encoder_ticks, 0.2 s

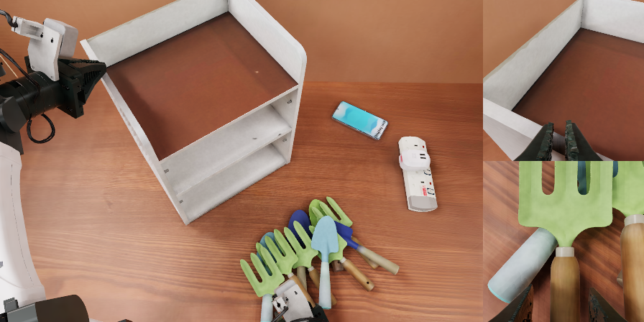R joints 86 61 15 -18 28 44, 98 -56 37, 51 34 -79, 56 -83 0, 36. L joints 20 90 104 -48 46 26, 421 284 414, 80 -46 -39, -50 -86 -1, 7. Camera 4 7 861, 48 5 -87, 4 -100 -3
3022,2744,2221,1848,2371,2545,36,2279,3075,3231,1505,2567,2348,7

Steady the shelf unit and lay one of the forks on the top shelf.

3020,2788,2199,1901,2370,2546,36,2280,3083,3233,1494,2567,2350,6
